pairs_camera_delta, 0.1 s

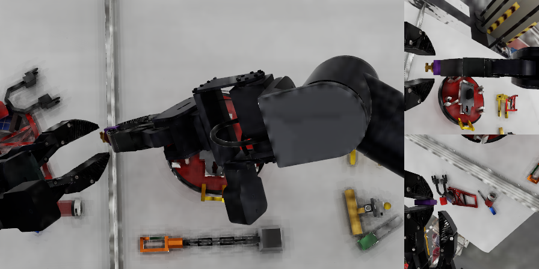R -110 1 892, -73 8 67, -60 39 -70, 9. L -151 13 894, 60 -40 69, 32 91 25, 35. Camera 1071, 0 -25 -97

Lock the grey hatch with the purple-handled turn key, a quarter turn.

R: position x=+8 y=+0 z=-2 rotation rx=-1.7 ry=+4.9 rz=+1.8 grip=-9 | L: position x=-11 y=+6 z=-10 rotation rx=+0.1 ry=-0.2 rz=+0.0 grip=+1
